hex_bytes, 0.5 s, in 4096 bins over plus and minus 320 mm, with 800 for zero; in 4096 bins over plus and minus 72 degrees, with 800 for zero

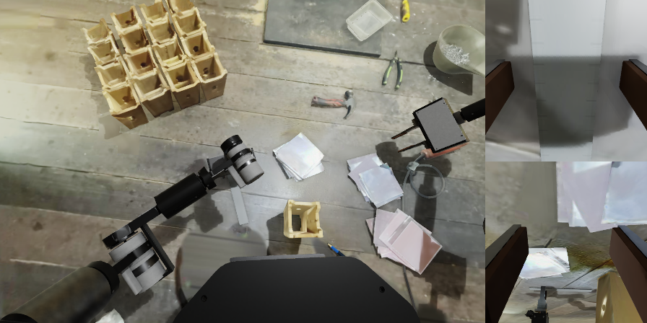R 544 821 321, -56 81 -16, 29 2 -96, 42. L -8 933 242, 0 100 0, 97 0 26, 55. Camera 945, 3 96 29, 100 -3 0

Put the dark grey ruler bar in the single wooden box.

8008008008008008006EA800800800800800800FFF
